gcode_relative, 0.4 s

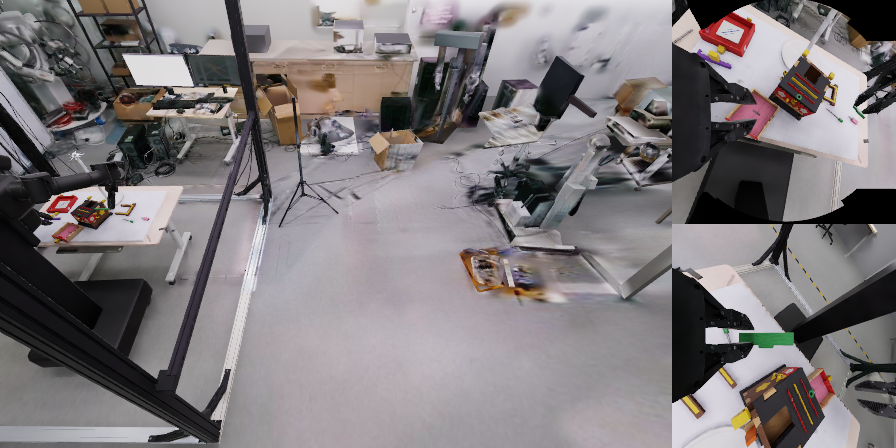R 344 -201 148, -58 17 -80, 59 77 -26, 24. L 210 123 162, 33 -35 -88, -92 -32 -21, 30. Camera -1253 -1711 1713, 67 -1 -74, -2 -100 0

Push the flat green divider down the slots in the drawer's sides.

T1 G91 G1 X-5.4 Y43.0 Z21.7 A-1.5 B5.9 C-8.3 S0.0
T2 G91 G1 X13.0 Y-4.6 Z22.4 A1.0 B-2.3 C-10.1 S28.2
